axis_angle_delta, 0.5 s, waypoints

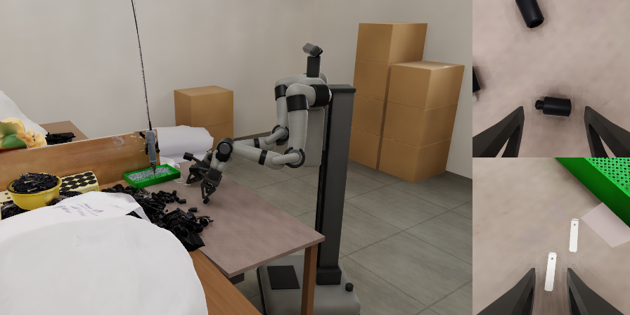R 607 -2 23, 70 -6 -71, -8 -100 1, 28. L 519 202 46, 36 -10 -93, -24 -97 1, 54. Base. Camera 472 1869 822, -5 -94 -34, -100 5 0

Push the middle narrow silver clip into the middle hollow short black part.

right position: -0.1 0.0 -0.1; rotation: 0.67 0.74 0.00 0.1; gripper: 2.9
left position: -0.2 0.3 -2.7; rotation: 0.69 -0.49 0.53 0.4; gripper: 5.6
